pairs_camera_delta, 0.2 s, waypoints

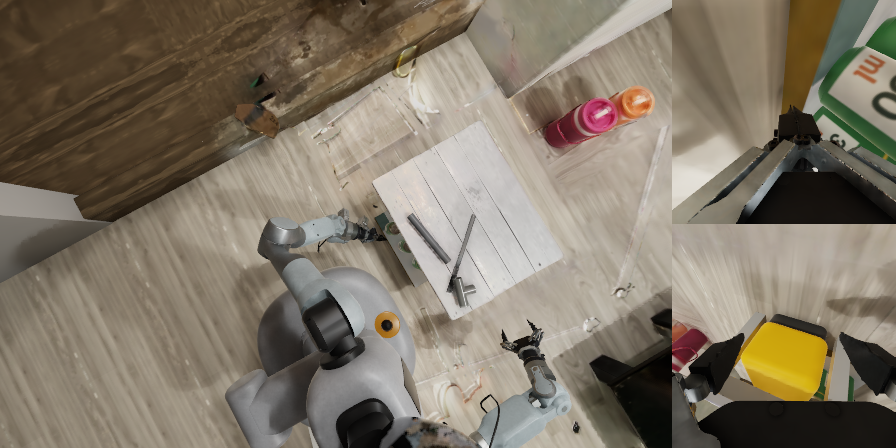R 682 382 1280, 8 -50 86, -80 49 35, 92. L 218 68 1477, 79 21 58, 60 -43 -67, 0. Camera 1501, 0 -5 -100

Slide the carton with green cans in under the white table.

R: position x=+0 y=+0 z=+0 | L: position x=+11 y=-14 z=-6 rotation rx=+0.9 ry=+1.0 rz=-1.0
